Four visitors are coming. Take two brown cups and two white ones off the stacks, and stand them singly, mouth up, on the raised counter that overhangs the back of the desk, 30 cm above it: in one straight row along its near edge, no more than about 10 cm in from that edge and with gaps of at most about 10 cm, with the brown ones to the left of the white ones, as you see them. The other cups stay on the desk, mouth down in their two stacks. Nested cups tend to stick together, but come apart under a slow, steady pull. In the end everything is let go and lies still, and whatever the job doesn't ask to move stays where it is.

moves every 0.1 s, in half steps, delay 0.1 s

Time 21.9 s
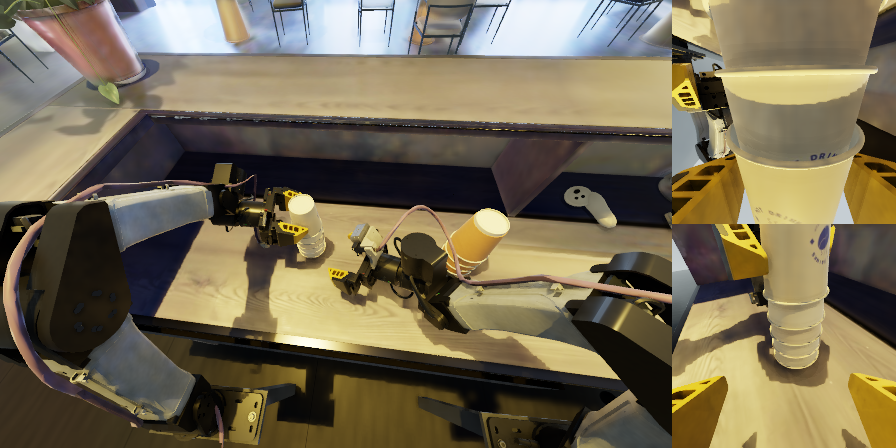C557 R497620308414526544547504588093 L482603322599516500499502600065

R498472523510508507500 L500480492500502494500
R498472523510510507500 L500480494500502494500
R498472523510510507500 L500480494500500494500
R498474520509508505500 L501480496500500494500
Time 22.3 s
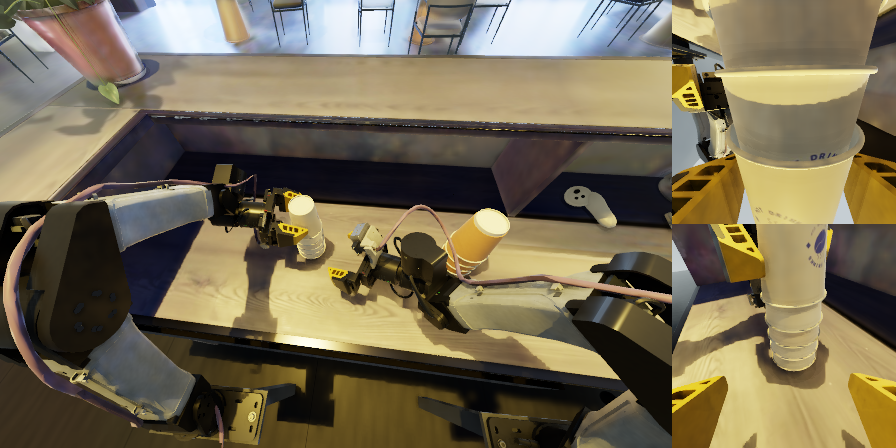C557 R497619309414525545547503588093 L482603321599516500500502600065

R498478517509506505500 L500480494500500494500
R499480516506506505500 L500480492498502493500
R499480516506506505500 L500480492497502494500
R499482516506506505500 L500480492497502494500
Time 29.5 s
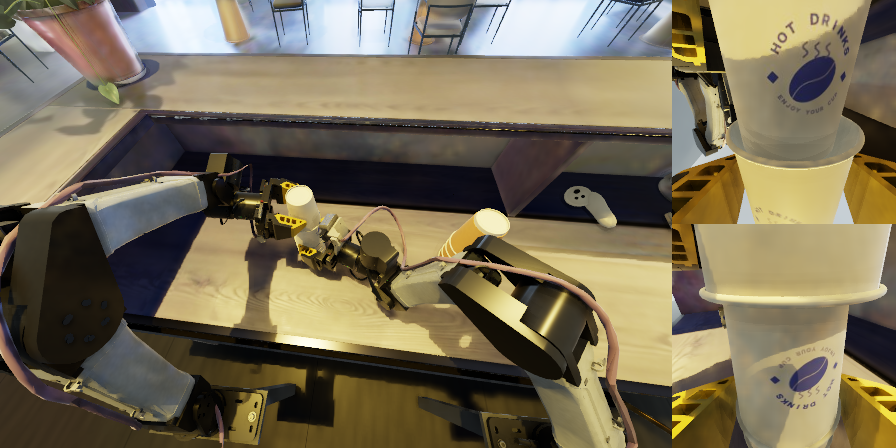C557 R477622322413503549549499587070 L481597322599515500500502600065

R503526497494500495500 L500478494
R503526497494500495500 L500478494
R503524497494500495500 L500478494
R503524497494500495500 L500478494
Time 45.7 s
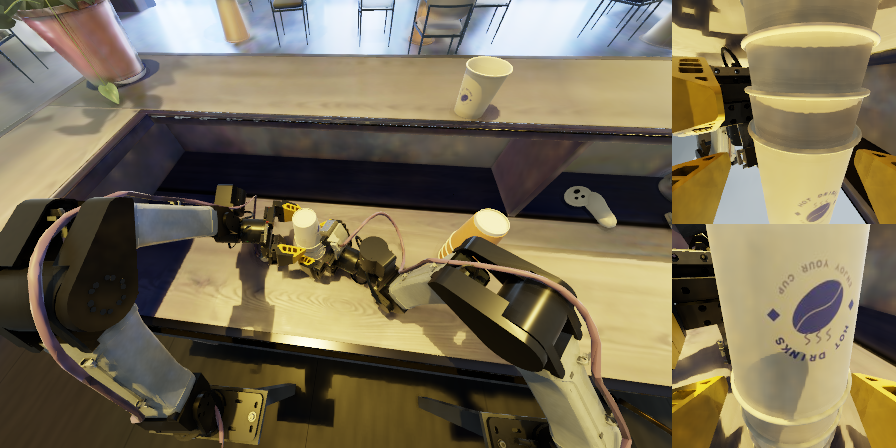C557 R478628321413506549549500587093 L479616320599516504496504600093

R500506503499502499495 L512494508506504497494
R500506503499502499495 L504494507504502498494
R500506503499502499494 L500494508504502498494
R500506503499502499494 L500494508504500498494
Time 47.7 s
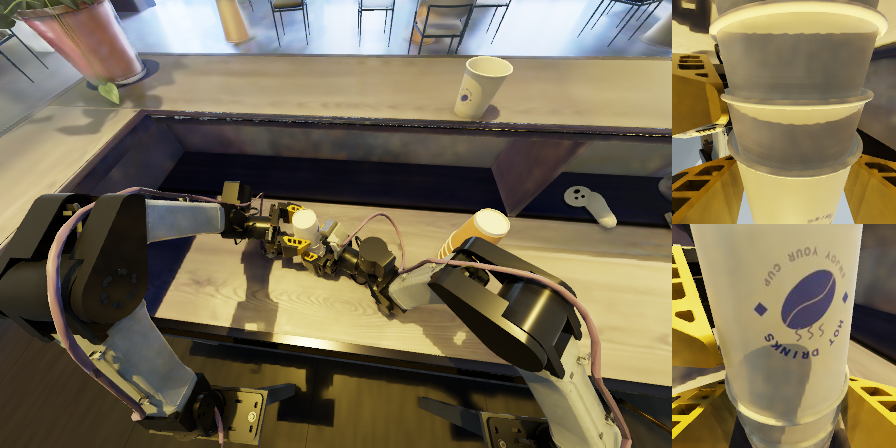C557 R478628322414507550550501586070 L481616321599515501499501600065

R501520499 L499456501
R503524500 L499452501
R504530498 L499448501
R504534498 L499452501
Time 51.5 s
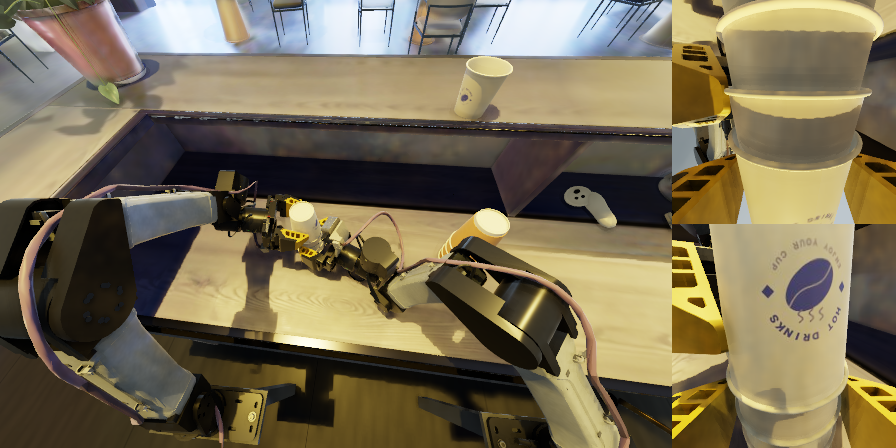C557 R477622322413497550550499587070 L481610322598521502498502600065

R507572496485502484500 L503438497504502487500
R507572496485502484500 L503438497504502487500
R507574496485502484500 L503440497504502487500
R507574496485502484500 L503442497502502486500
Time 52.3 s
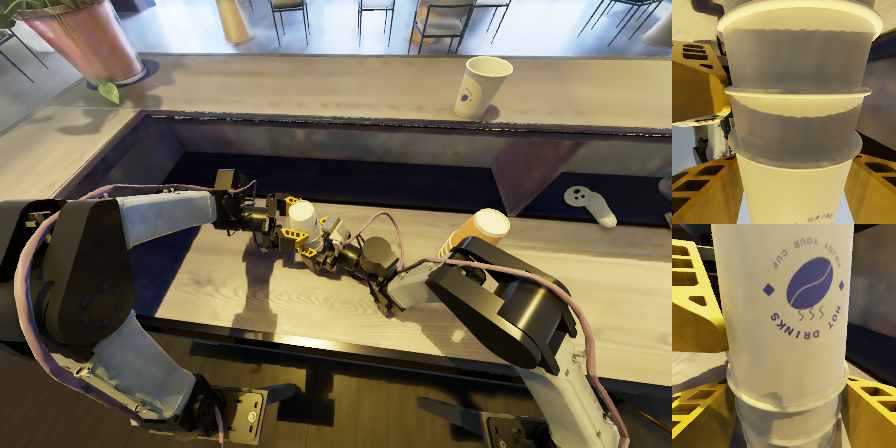C557 R477622323413495550550499587070 L481609322598521502497502600065

R507578493484502482500 L503444497504504484500
R508578494484502482500 L503444497504502484500
R508578494482502481500 L503446497504502484500
R507558493487500488500 L503454497505502488500
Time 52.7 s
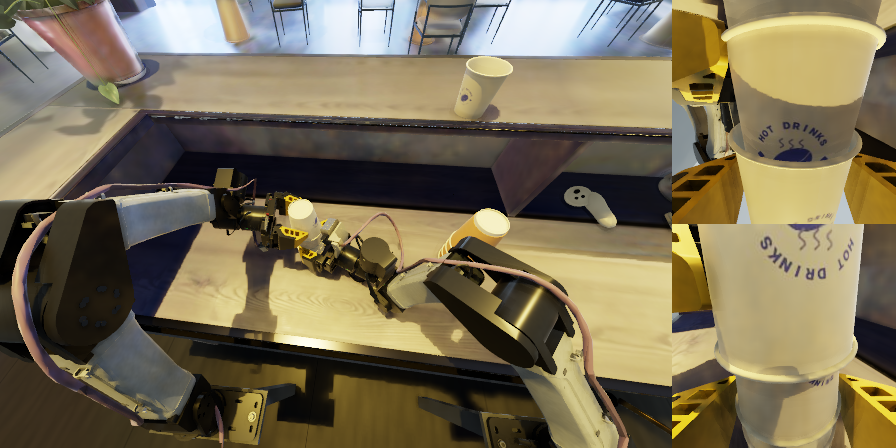C557 R477627322413501550550499587070 L481606322598518501498503600065

R504526496491500495500 L500478500504502496500
R504526496491500495500 L499492501
R504526496491500495500 L499494504
R504526496491500495500 L499498504
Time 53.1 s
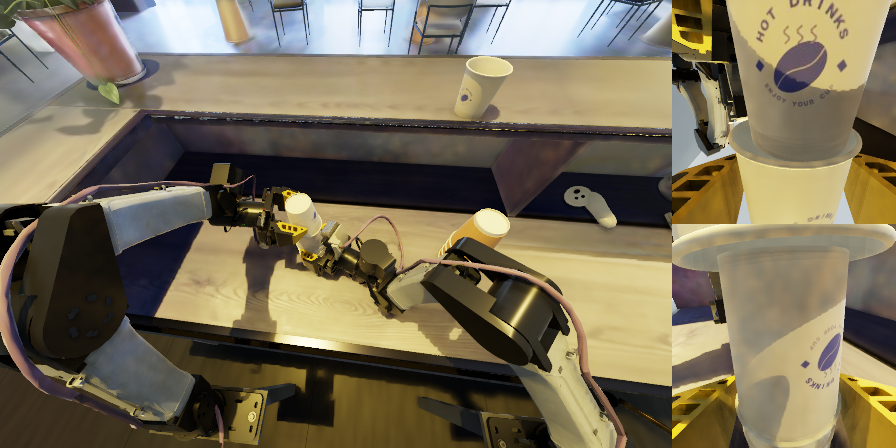C557 R477629322413502550550499587070 L481602321599514500499503600065

R504526496491500495500 L499500504
R504524496491500495500 L499502504
R503524494491500495500 L499502504507500501500
R504524496491500495500 L499502504
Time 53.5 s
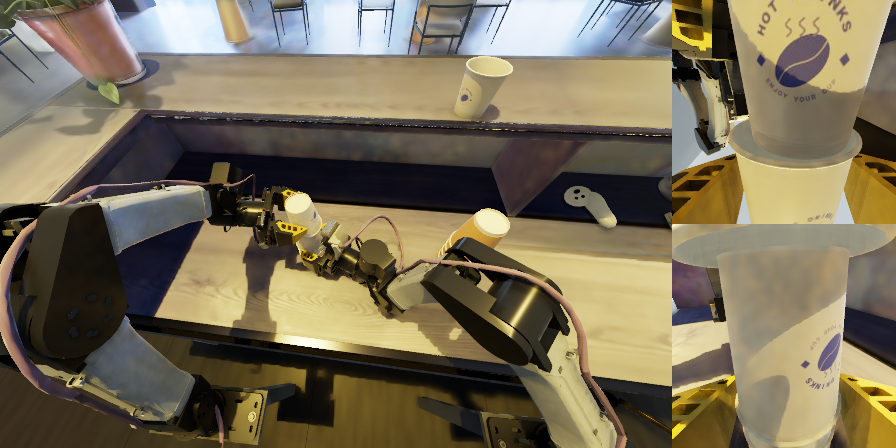C557 R477629322413502550550499587070 L481602321599514500499503600065

R504524496491500495500 L499502504
R504512496491500495524 L499502504
R504502496491500495524 L499502504
R512474490499500501514 L499502504
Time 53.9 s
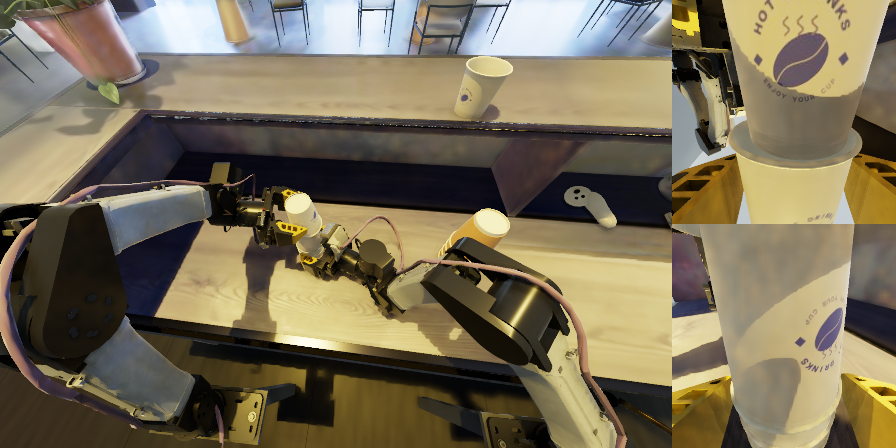C557 R478633322414509550550500587086 L481602321599514500499503600065

R521442489505502513500 L499502504
R547434470500504511500 L499492501499498501500
R566428458496504513500 L498482496493498502500
R591420446481504512500 L498460496496498504500
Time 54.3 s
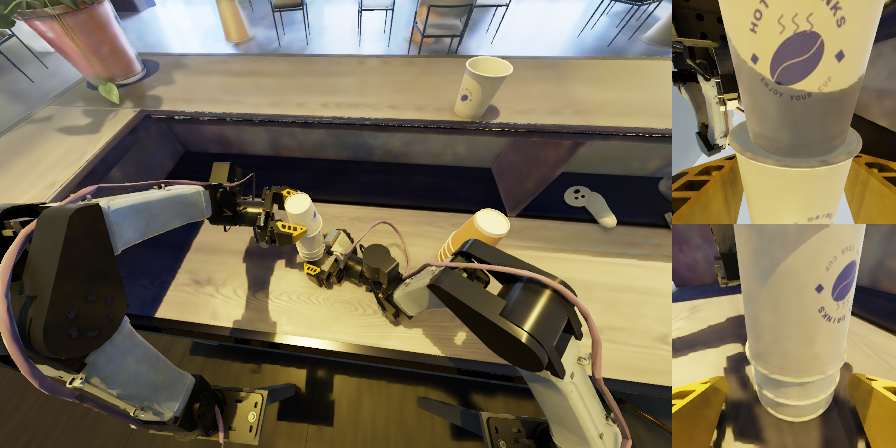C557 R483635317414516549550500587093 L481602321599514500499502600065

R601412444468506514500 L500436494500500508500
R601390444447506516500 L507412498528502517500
R590372444430504522500 L513406501548504525500
R573354448422506528500 L521422501565506533500
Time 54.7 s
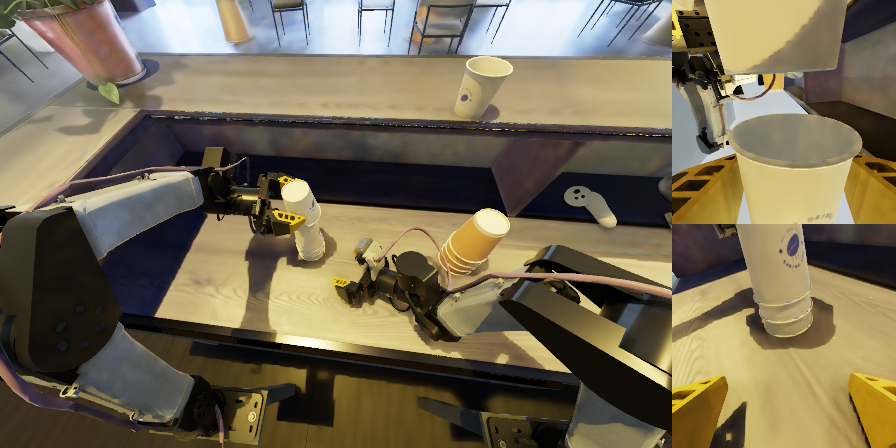C557 R502633306419534548556519581093 L482591323599517501500494600065

R566362447415508530500 L524440503573508536500
R559382443412510527500 L524458506575508537500
R557394444410512526500 L520466511578506537500
R552384453416514529500 L519464512579506535500
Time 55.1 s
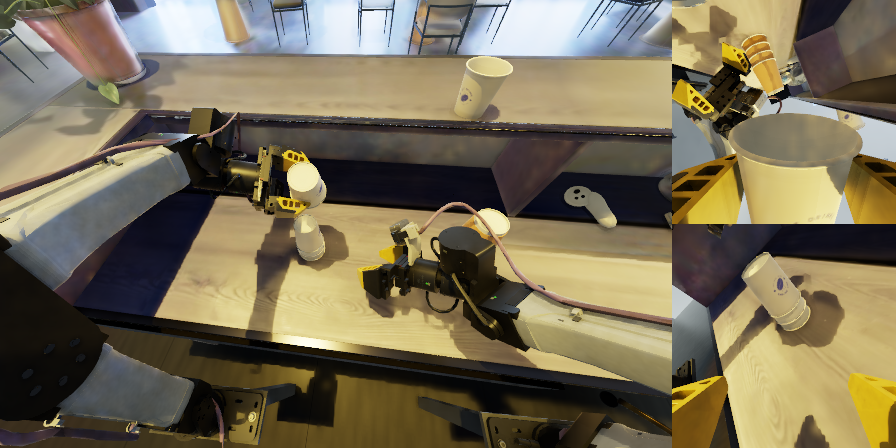C557 R515615299420544539559553561093 L486579323596528504509459591065

R548366460423518533500 L519458512582506535500
R547358464429520535500 L519450518586506534500
R547358464433522536500 L519448518587506532500
R550364467436524536500 L518446522589506531500
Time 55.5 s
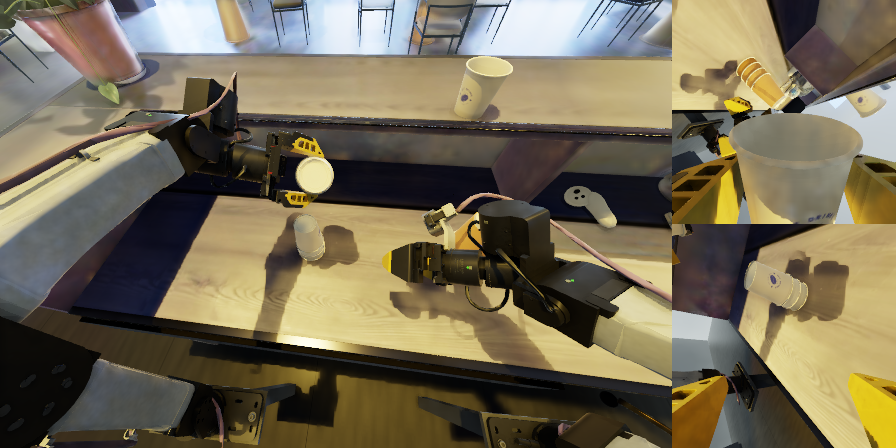C557 R526602294420552530559577524093 L491573324592539510521431569065

R550368470439526536500 L519444526590504529500
R553374475443530537500 L521438530593504529500
R556378478448532539500 L522434532594504528500
R559388484452536540500 L523430537597502528500
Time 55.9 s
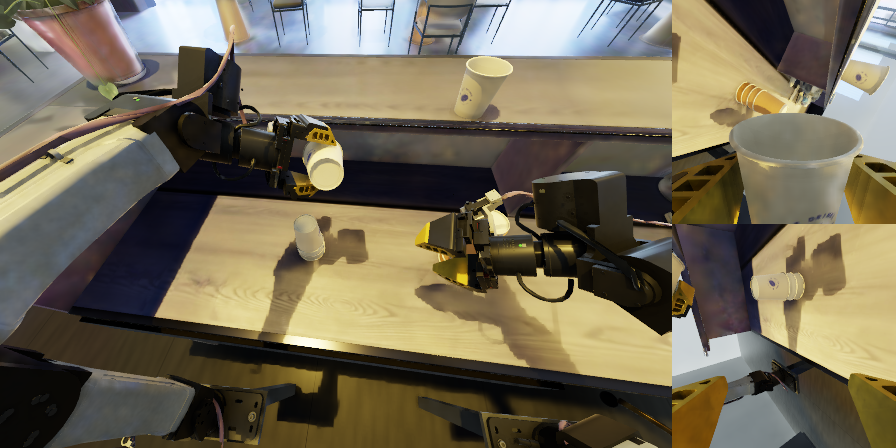C557 R537590292420553526551585483093 L496567325588544520534414537065

R560394488456536541500 L523426540599500526500
R559404495461538542500 L526424543600498525500
R559412501463540542500 L526418546601496523500
R560424506468540544500 L527414547604494520500
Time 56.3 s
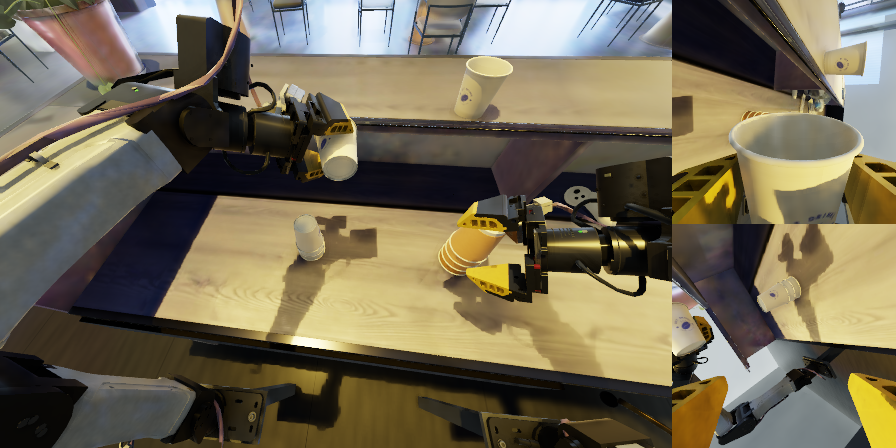C557 R549583291419551530530579446093 L502560328584543532546411500065

R561430511472540545500 L527406550605492519500
R561442516475538545500 L526404551607488517500
R559452519475538545500 L527404553605486516500
R556470522472534548500 L526406554604482515500
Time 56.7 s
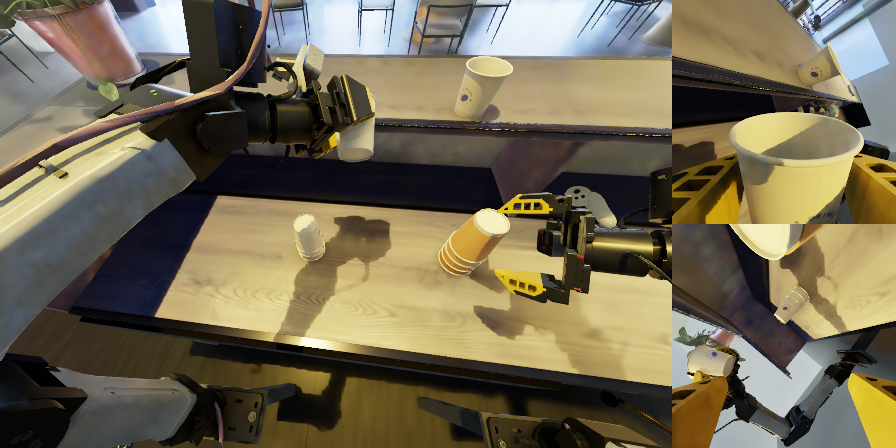C557 R562581293420545539499564424093 L508553333582534547553424462065

R556488525469534551500 L526412554602478513500
R556500528469532553500 L526424557600472513500
R558498529472530553500 L528434561598468512500
R562496536479530552500 L529444565592464512500
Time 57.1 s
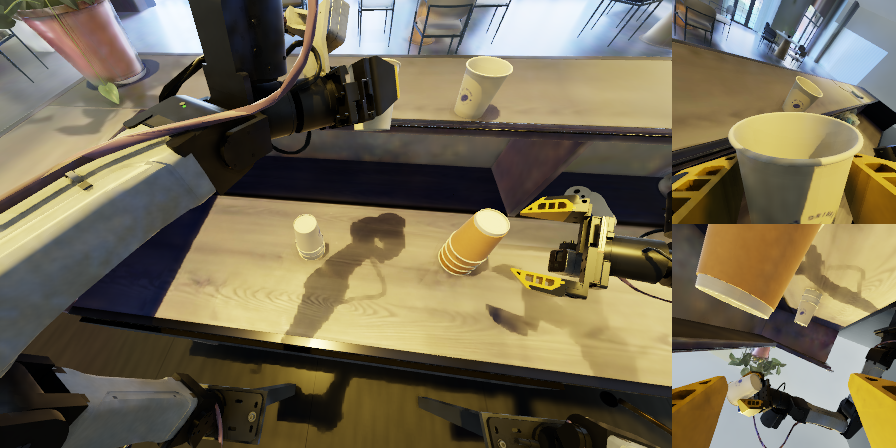C557 R573586296420539546468537413093 L515543337579515560559452435065

R569498540483530550500 L528454567588460511500
R584514542486530547500 L532460568581458510500
R598524547492532544500 L536464567577456509500
R574536544500522533500 L557468580564462505500
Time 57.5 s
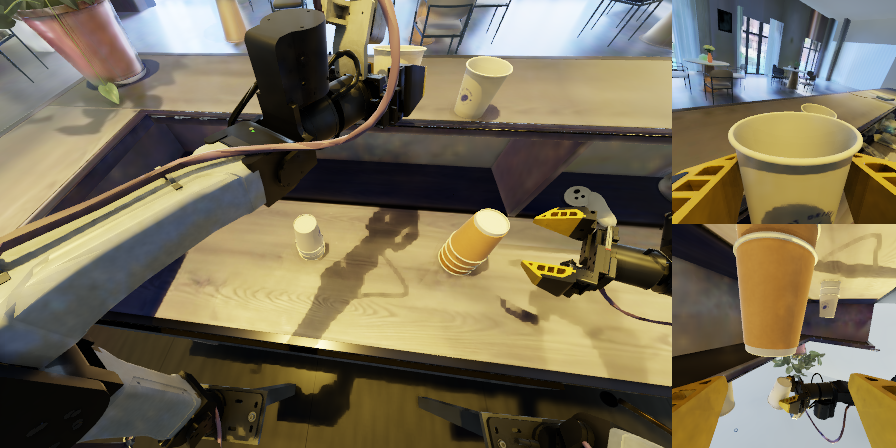C557 R586595301422530555444507417093 L524541345571497570569483429065

R542540539508510518500 L576462592554466501500
R507520531514496508500 L567472587537478496500
R490506523517492502500 L552498570521486492500
R486484517520492499500 L526512549510490493500
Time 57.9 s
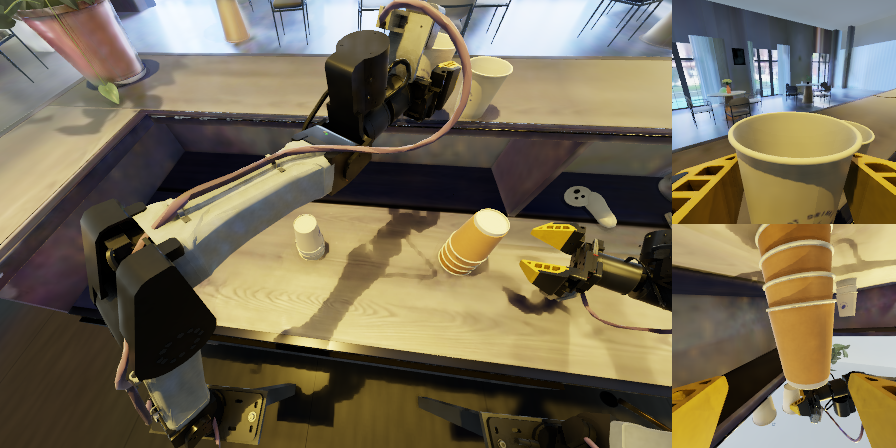C557 R593607304424527559437490423093 L539543358566486574575501433065

R489472515523494499500 L515514536505492491500
R499468516523496499500 L501500523505490491500
R501468514523496499500 L493486513507490490500
R499468513520496499500 L489478509507490490500
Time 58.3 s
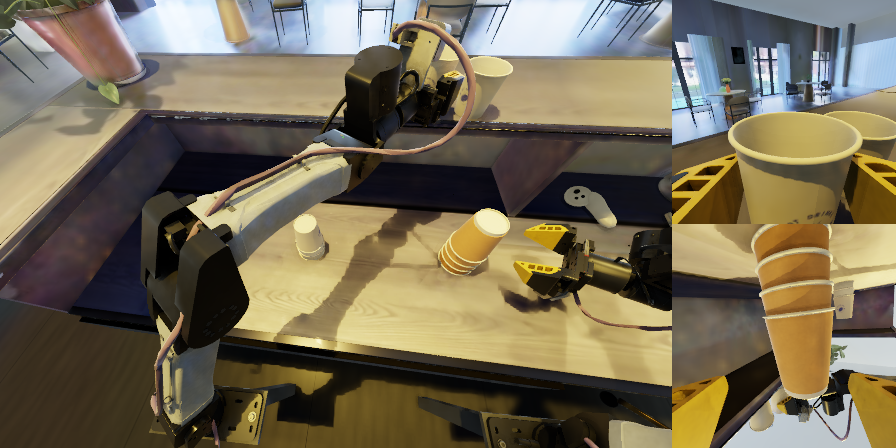C557 R591609305422526557439490422093 L543548363566487574575501433065

R499466513521496498500 L489476509507490490500
R501464514521496498500 L490476507507492490500
R501464514521496498500 L490478507507492490500
R501462514521498498500 L490480507507492490500
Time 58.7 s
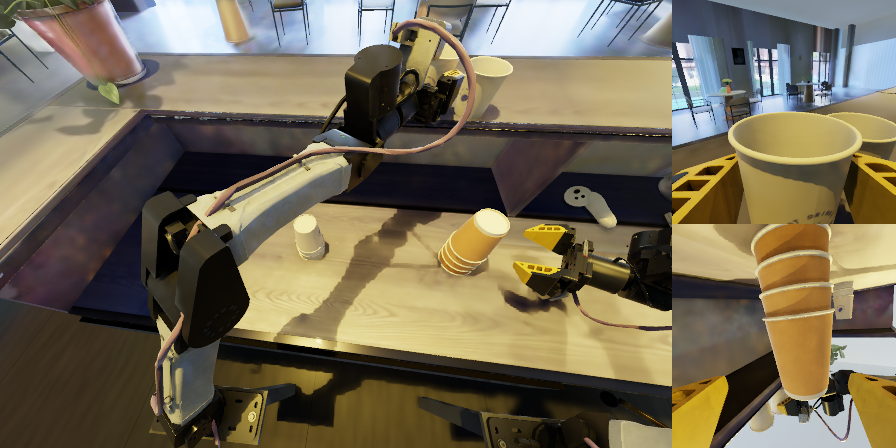C557 R591609305422526557439490421093 L543548363566486574575501434065

R501462514521498498500 L489482509507492490500
R502462515523498496500 L490482507507492490500
R501462514521498498500 L490482507507492490500
R501462514521498498500 L490484507505492491500
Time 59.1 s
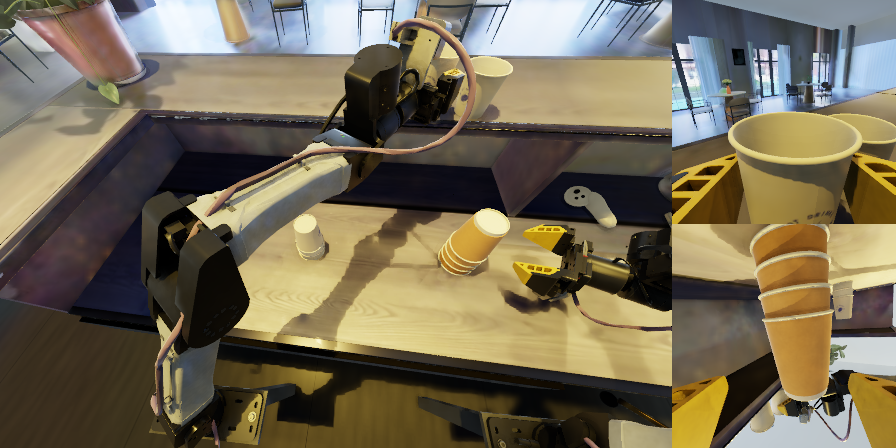C557 R591610305422526557439490422093 L543547363566485574575501434065

R499462513521498498500 L489484509505492491500
R499462513521496498500 L489484509505492491500
R499462513521496498500 L489484509505492491500
R499462513521496498500 L490484507505492491500
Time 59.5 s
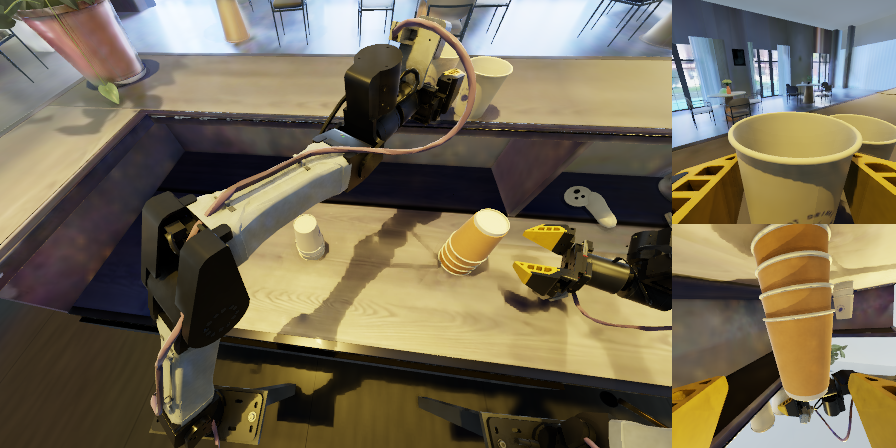C557 R591609305422526557439490422093 L543547363566485574575501434065

R501462514523498496500 L490484507505492491500
R501462514521498498500 L492486509504492493500
R501462514521498498500 L492488509504492493500
R499462513521496498500 L492490509504492493500
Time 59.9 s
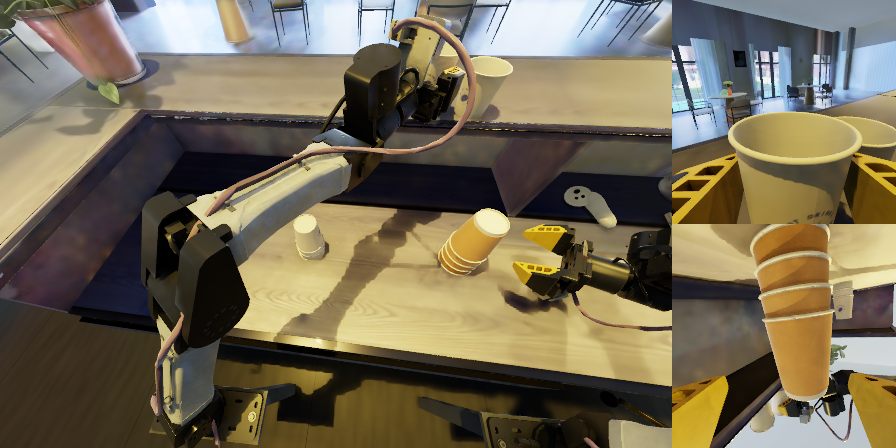C557 R591610305422526557439490422093 L543546363565484574575501434065

R499462513521496498500 L493492507504492493500
R501462514521498498500 L493492507504494496500
R501462514523498496500 L493494507504494496500
R501462514523498496500 L493494507503494494500
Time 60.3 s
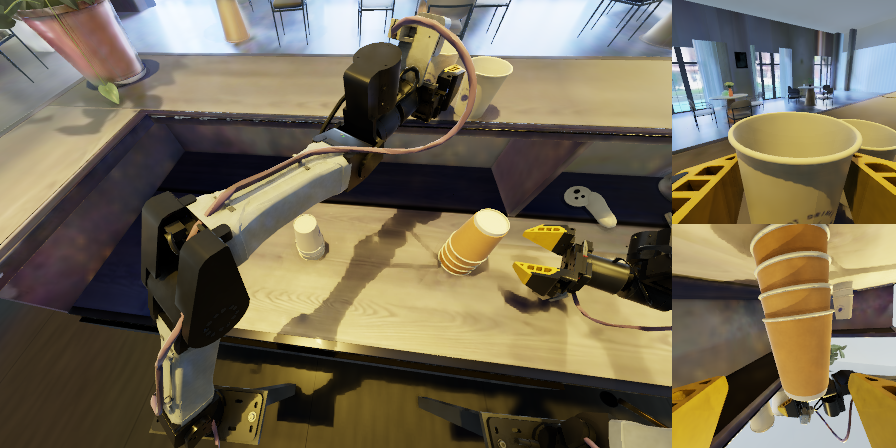C557 R591610305422526557439490422093 L542546363565483574576501435065

R499462513521496498500 L495494506503494494500
R499462513521496498500 L495494506503494494500
R501462514521498498500 L495494506503494494500
R501462514521498498500 L495508509501492496500
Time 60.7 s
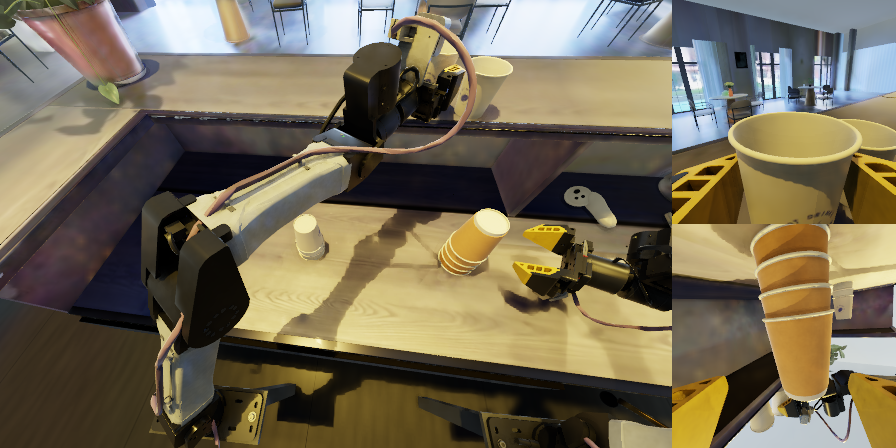C557 R591610305422526557439490421093 L542546363565483574576501435065

R501462514521498498500 L496522510499492499500
R501462514521498498500 L498536511496492502500
R499462513521496498500 L500554511492494503500
R499462513521496498500 L502558510492494503500
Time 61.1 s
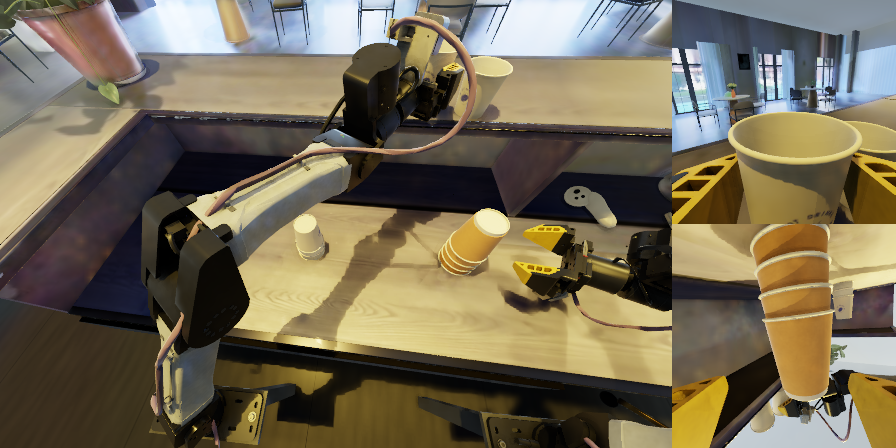C557 R591610305422526557439490422093 L542546363563483576577501436065

R501462514521498498500 L502556510492494503500
R501462514523498496500 L502544507494494503500
R501462514523498496500 L500532506496496502500
R499462513521498498500 L500522503497496500517
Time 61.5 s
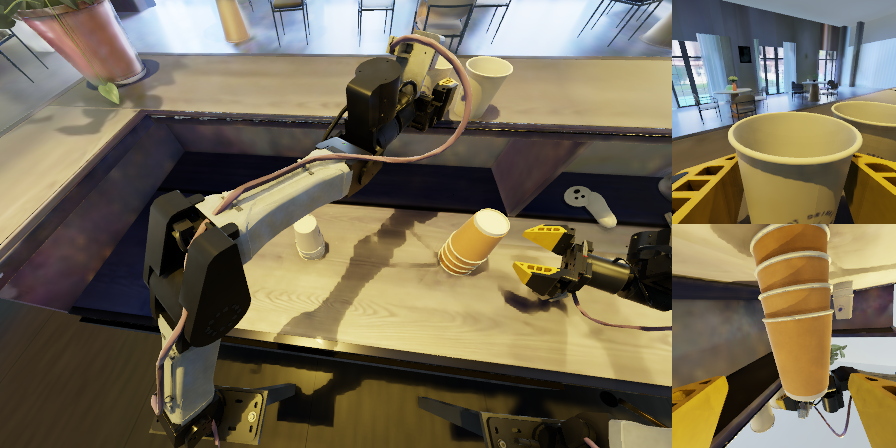C557 R591610305422526557439490422093 L542552364563487577578500437065

R499462513521496498500 L500516503499496499517
R499462513521496498500 L500514503499496499510
R499462513521496498500 L500512503
R501462514521498498500 L493506493
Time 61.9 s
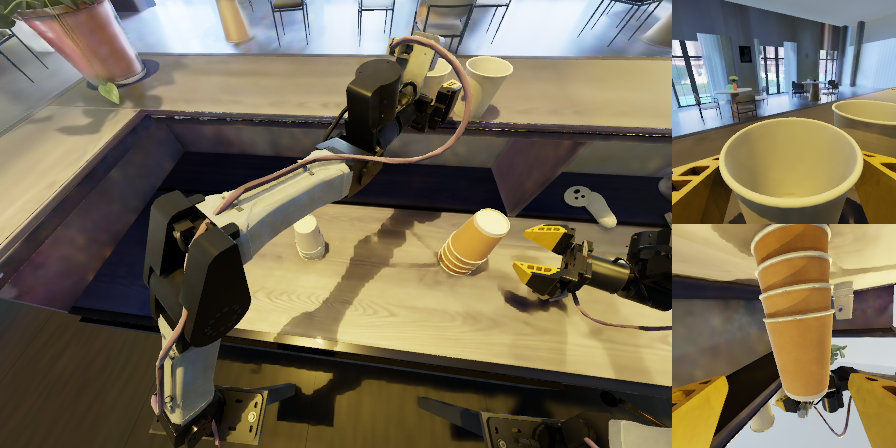C557 R591610305422526557439490422093 L542552364562487577578500437082

R501462514521498498500 L485500484500496497500
R501462514521498498500 L469490460
R499462513521496498500 L451462438504498496500
R499462513521496498500 L450432440508498491500
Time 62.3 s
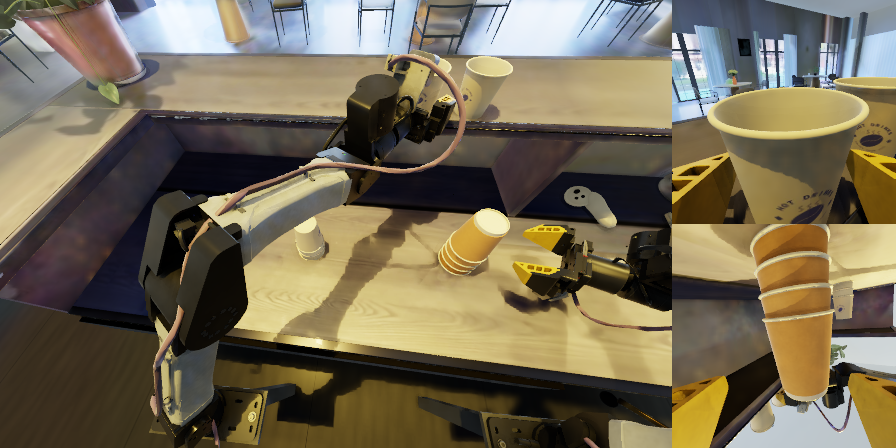C557 R591610305422526557439490422093 L540558362563491578578501437082

R501462514521498498500 L449430434510500490513
R501462514523498496500 L452440428508502491513
R501462514523498496500 L449458417505504494506
R501462514521498498500 L464460436505504494500
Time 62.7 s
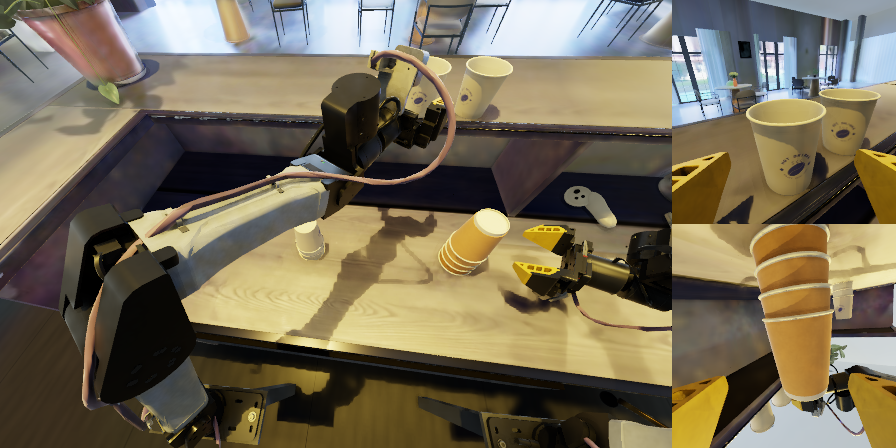C557 R591610305422526557439490422093 L533553353563490577578501437094

R499462513521496498500 L478478436506508497500
R499462513521496498500 L492504432503514500500
R499462513521498498500 L496534419499518504500
R501462514521498498500 L499518434500514503500
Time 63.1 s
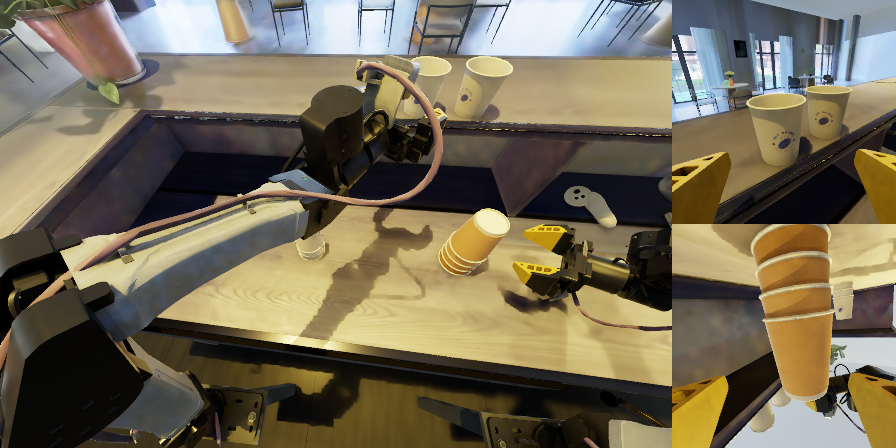C557 R591610305422526557439490421093 L530554343566492575575501434094

R501462514521498498500 L506516440501516501500
R499462513521496498500 L511518444503518503500
R499462513521496498500 L515538440500520506500
R501462514521496498500 L512530449500518506500
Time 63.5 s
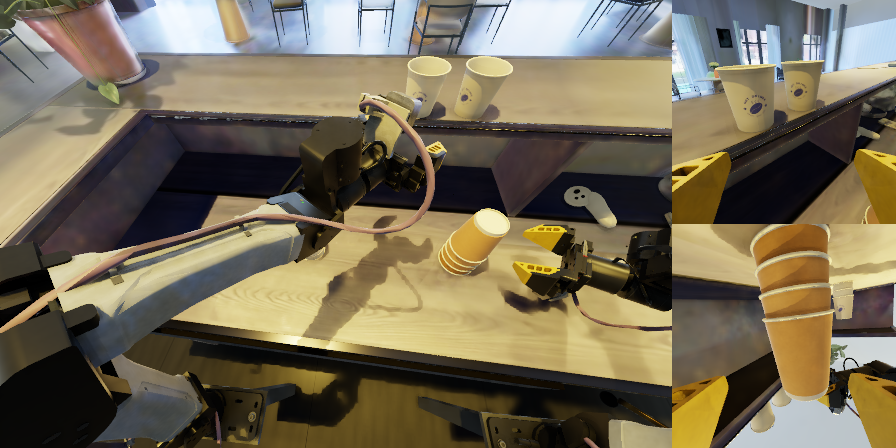C557 R591610305422526557439490422093 L532563335572498569569501428094

R501462514523498496500 L512530449500518506500
R501460514523498496500 L512530449502520504500
R502460515523498496500 L513542441500520506500
R501462514521498498500 L512528451502518504500
